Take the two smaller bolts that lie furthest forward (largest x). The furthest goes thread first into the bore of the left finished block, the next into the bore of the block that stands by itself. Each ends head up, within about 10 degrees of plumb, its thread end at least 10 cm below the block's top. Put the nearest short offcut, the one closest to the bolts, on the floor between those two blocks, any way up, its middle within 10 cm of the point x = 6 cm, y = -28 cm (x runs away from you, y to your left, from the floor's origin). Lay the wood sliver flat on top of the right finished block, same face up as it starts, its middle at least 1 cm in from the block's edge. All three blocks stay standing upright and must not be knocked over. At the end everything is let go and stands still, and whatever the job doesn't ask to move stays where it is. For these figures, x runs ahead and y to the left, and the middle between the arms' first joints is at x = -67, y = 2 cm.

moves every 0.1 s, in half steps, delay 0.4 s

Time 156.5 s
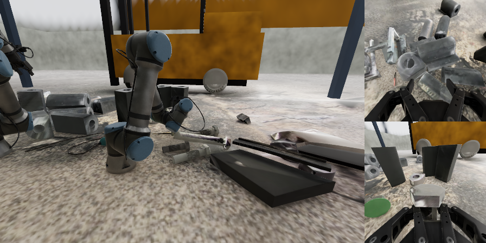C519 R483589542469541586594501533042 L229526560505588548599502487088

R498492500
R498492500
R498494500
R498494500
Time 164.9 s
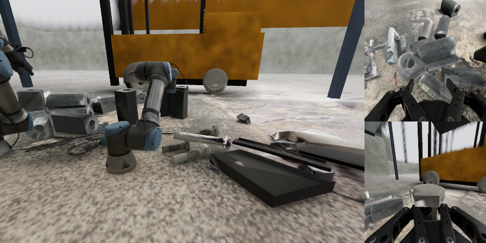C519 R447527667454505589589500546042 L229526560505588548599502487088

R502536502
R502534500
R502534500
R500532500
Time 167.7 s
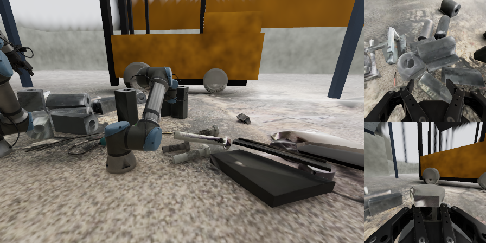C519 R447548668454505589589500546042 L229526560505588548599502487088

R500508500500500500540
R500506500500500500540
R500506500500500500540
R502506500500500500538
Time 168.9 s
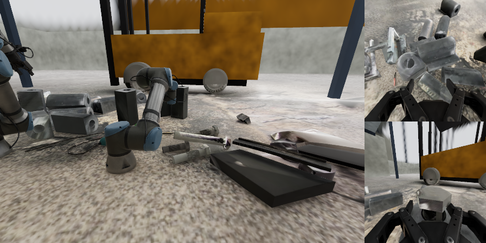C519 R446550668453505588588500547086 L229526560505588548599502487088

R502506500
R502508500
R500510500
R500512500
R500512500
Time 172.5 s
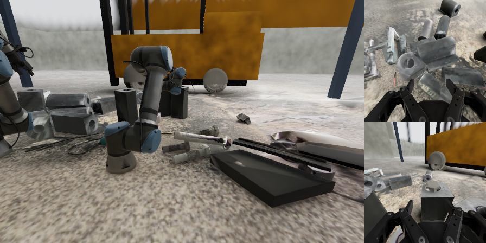C519 R458546631449536578583498555087 L229526560505588548599502487088

R496508499
R496508499
R496508499
R496506499
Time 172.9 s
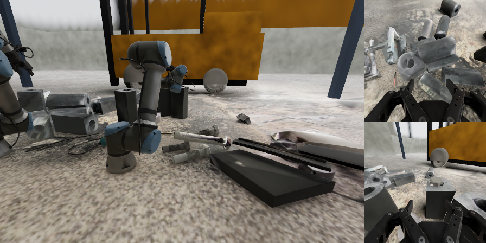C519 R459546624448540576582499557087 L229526560505588548599502487088

R496506499
R498506500
R498506500
R498504500
R498506500
R498506500
R498504500
R498504500
R498504500
R498504500
R510512500494504503500
R548530497483516507500
R605560488465534511500
R659590470448554516500
R700614443435568522500
R726630405427582525500
R738638362423590526500
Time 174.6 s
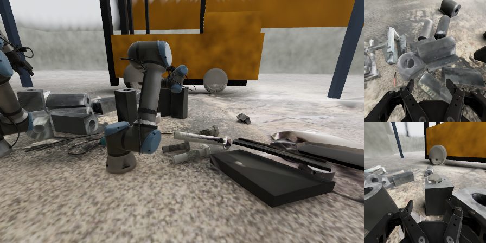C519 R464549623451544576585505552087 L229526560505588548599502487088

R731642319421596524500
R642586373450560514500
R629576353449560512500
R628576321445568512500
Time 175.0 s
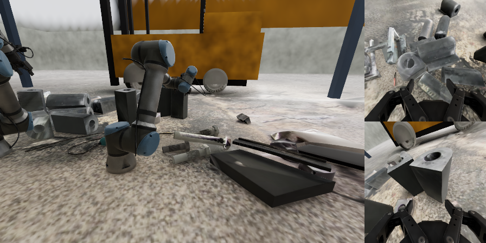C519 R500570611476569568595530503087 L229526560505588548599502487088

R611564339453560511500
R585550343457552509500
R575546331455552507500
R587548290446564506500
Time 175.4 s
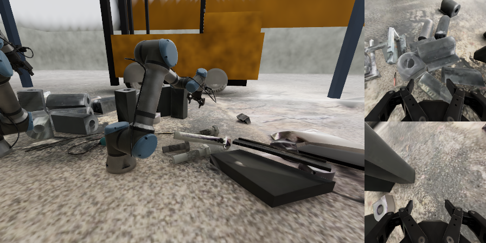C519 R530589583494590544581530450087 L229526560505588548599502487088

R558532335460548504500
R531516396476528502500
R513506453490512502500
R502500490
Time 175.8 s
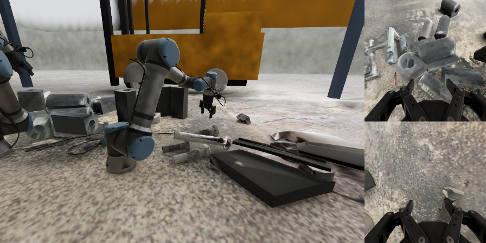C519 R548599550500599515553512416087 L229526560505588548599502487088

hold
hold
hold
hold
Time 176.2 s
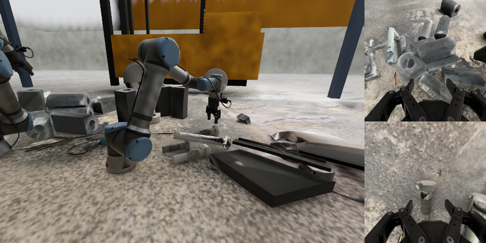C519 R554602532500600500538500407087 L229526560505588548599502487088

R500514500
R500526500500502500500
R500536498
R500536498498504500500
R500536498
R500534498
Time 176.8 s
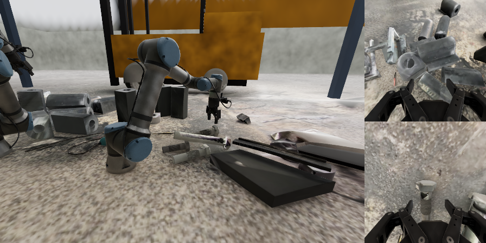C519 R555603532500600500538500407087 L229526560505588548599502487088

R500534498500502500500
R500526498
R500526498
R498528498
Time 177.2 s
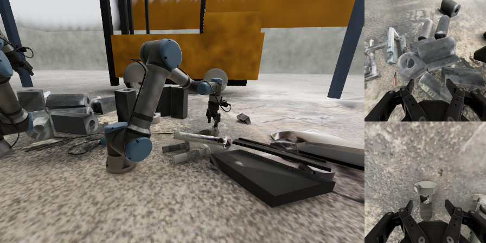C519 R555609532500600500536500407087 L229526560505588548599502487088

R498536498
R500536498
R500536498
R500534498
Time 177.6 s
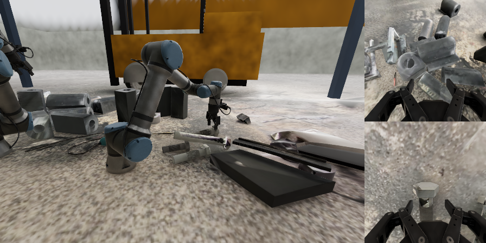C519 R555614532500600500535500407087 L229526560505588548599502487088

R498528498
R498522498
R498520498
R498514500500500500460
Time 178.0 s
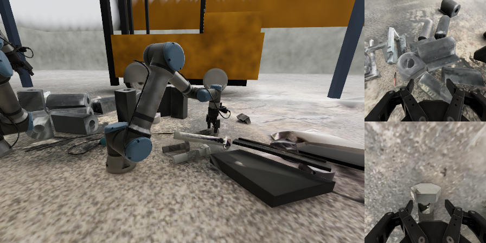C519 R555620532500600500535500406087 L229526560505588548599502487088

R498508500500500500460
R498502498500502500460
R498502498500502500460
R498502498500500500460
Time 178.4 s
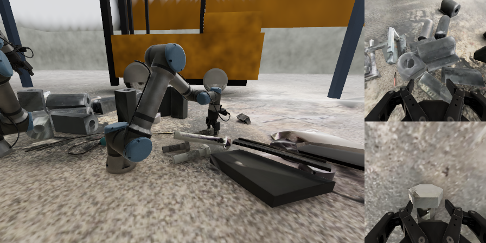C519 R555624532500600500535500406086 L229526560505588548599502487088

R500500500500500500460
R500500500500500500460
R500500500500500500460
R498500500500500500460
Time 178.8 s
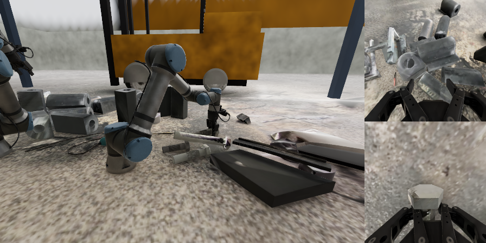C519 R555624532500600500535500406042 L229526560505588548599502487088

hold
hold
hold
hold
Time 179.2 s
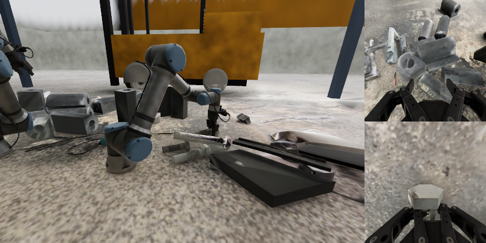C519 R555624532500600500535500406041 L229526560505588548599502487088

R498498500
R498496500501500496490
R498492500501500494490
R500488500503500491490
R500482500504500489490
R502476500506500487490
R500470500507500483490
R500468502507500481490
R496464501509500476490
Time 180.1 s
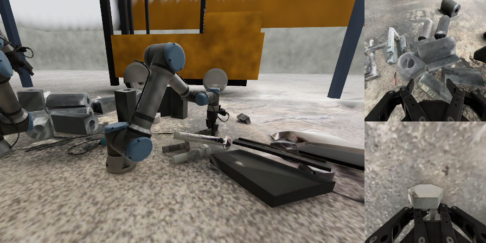C519 R554624532503600501535500406040 L229526560505588548599502487088

R496462501509500476490
R494460499511500476490
R496466501509500480490
R496466499509500478490
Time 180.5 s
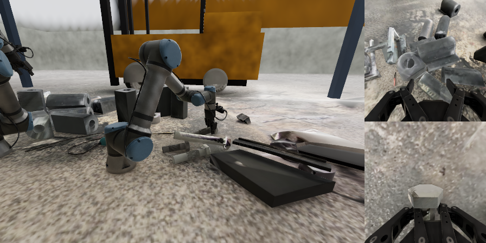C519 R553620531513599505535500406040 L229526560505588548599502487088

R494466499509500478490
R491462497510500474490
R494468499509500478490
R491468497509500478490
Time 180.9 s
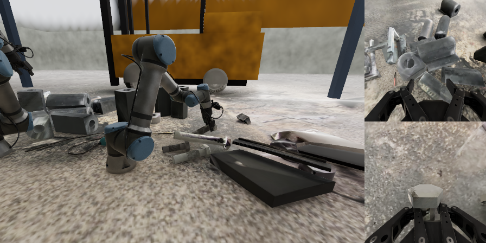C519 R552614531526596510535500406040 L229526560505588548599502487088

R490468498509500478490
R487464496511500476490
R490470498509500478490
R489470496509500478490
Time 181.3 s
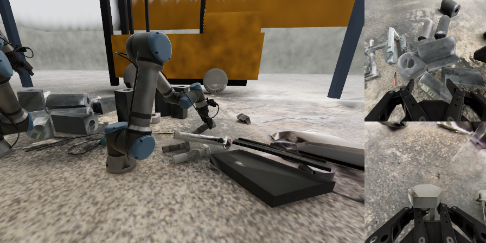C519 R550610530539591514535500406040 L229526560505588548599502487088

R487470496509502478490
R483468495509502476490
R487472496509500480490
R485474496509500478490
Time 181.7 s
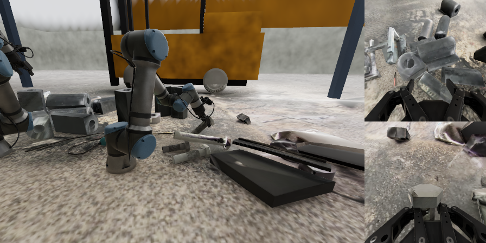C519 R547605529550584519535500406040 L229526560505588548599502487088

R483474495509500478490
R479470493510500474490
R483476495509500480490
R483476495509500478490
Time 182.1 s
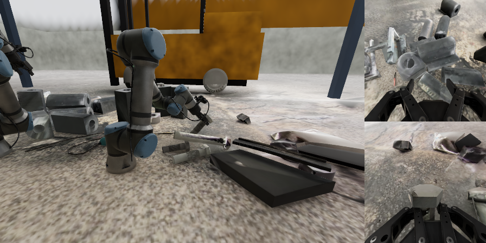C519 R544601528561576522535500406040 L229526560505588548599502487088

R483476493509502478490
R481474493509500478490
R481476493509500480490
R481476493509500480490
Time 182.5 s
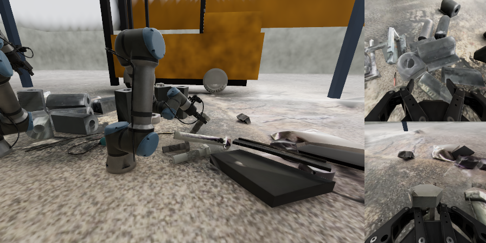C519 R540598527570566526535500406040 L229526560505588548599502487088

R481476493509502480490
R485474492507502481490
R483474495507500483490
R485474492505500483490
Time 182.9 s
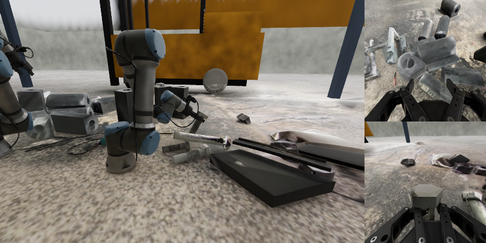C519 R536594525578556529535500406040 L229526560505588548599502487088

R485470494508500485490
R485468494506502485490
R489472496506502489490
R495484497503502493490
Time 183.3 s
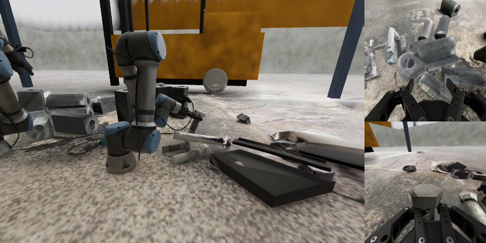C519 R532591524583546531535500406040 L229526560505588548599502487088

R502490498
R502494500
R502494500
R502494500
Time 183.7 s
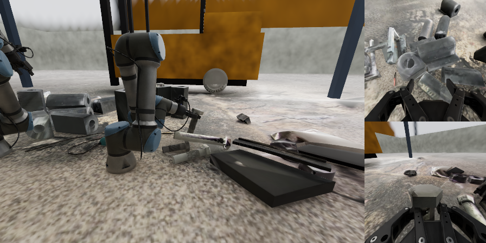C519 R530587523586539532535499406040 L229526560505588548599502487088

R502494500
R502494500
R502494500
R502494500
R502496500
R502496500
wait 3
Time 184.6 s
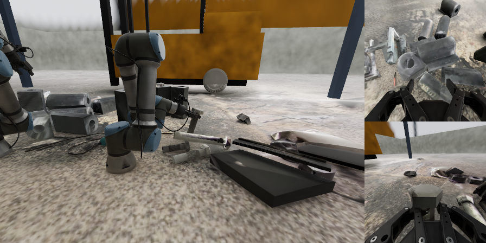C519 R530586523587538532535500406040 L229526560505588548599502487088

R497498509500496500490
R489496532500490502490
R472494567503480506490
R453488604505468509490
R431478632506456511490
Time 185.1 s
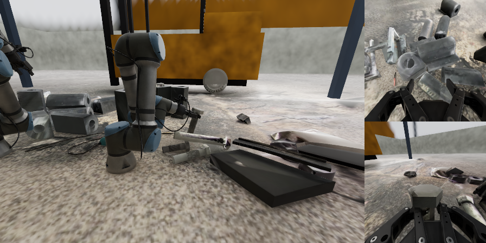C519 R530586523587538532535500406040 L229526560505588548599502487088

R410464653508448511490
R386450667508440511490
R365432672511434508490
R342412670513428506490
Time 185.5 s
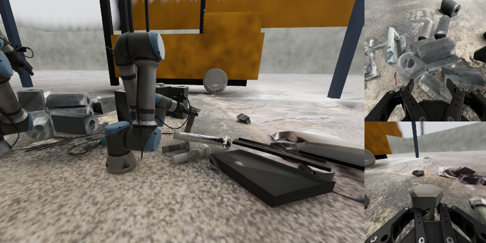C519 R524585536580540545548503412040 L229526560505588548599502487088

R320394659515424504490
R303378641516420500490
R293362617520418497490
R291352589523420494490
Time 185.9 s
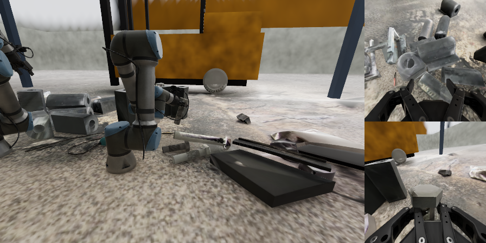C519 R503575566554541573577511437040 L229526560505588548599502487088

R292346558525424494490
R300348531525428492490
R317356506525432492490
R336366489525440492490
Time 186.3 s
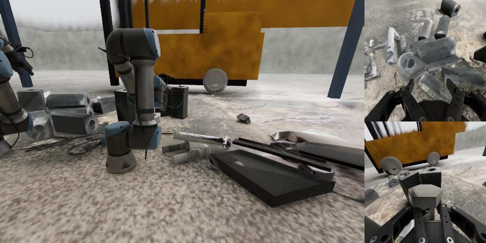C519 R468553590512532594597515483040 L229526560505588548599502487088

R361382477523448492490
R388402471521458493490
R419426472516468496490
R450454479510480498490
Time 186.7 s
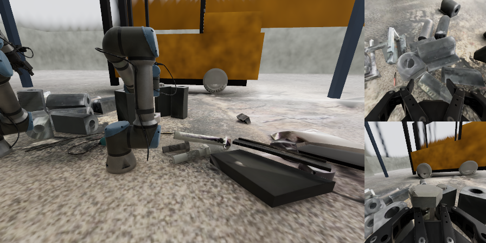C519 R433527596470518594595509529040 L229526560505588548599502487088

R476476489506490499490
R493492497
R498496498
R498496498
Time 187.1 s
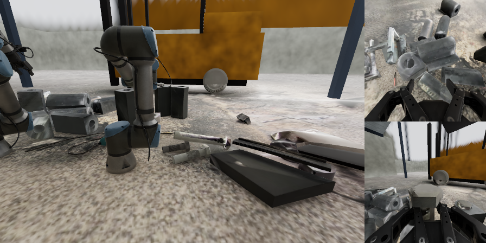C519 R414511592448509585585501552040 L229526560505588548599502487088

R498496498
R498496498
R498496498
R498496498
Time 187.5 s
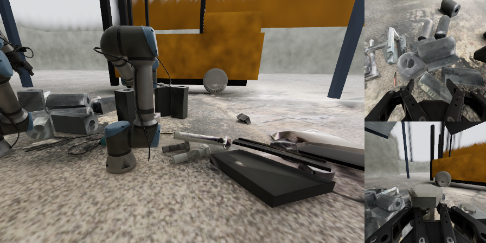C519 R412510591446508584584500554040 L229526560505588548599502487088

R498496498
R498496498
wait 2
R489498508500502500490
R462498528500504500490
R427496552500510500490
R399498564498512500490
R388496560498514500490
R396498548500510500490
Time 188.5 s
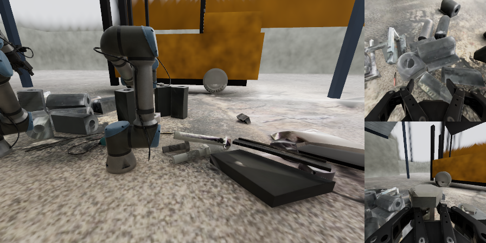C519 R410509592446508584584500554040 L229526560505588548599502487088

R428498529500508500490
R466500513
R492500503
hold
